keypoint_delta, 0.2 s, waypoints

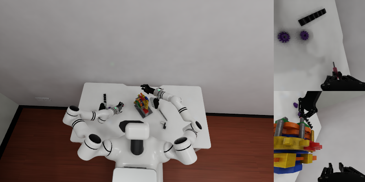R 28 1120 682, -71 40 58, -25 -91 33, 23. L -145 1260 588, 30 74 61, 32 -68 66, 11. Camera 1373, -1 87 50, 100 2 0

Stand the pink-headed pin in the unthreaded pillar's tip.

R500500500501504498499496501 L504484493492516484503499495
